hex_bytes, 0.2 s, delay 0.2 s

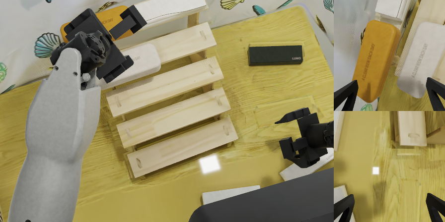R 299 989 241, -50 86 13, -28 -30 91, 89. L -128 749 389, 5 83 55, 60 42 -68, 89. Camera 1119, 0 95 31, 100 0 0

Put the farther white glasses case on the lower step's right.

6E86B27F597F73B786024800800800800800800000
